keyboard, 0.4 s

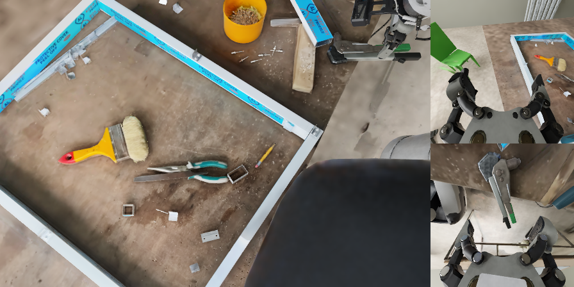R 431 832 571, -9 99 15, 26 -12 96, 121. L -366 686 -157, -68 27 68, 70 -4 71, 121. Camera 945, 0 95 32, 100 0 0

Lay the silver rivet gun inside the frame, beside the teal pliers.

R> a5 f39 w8 k2 q5 j3 x52
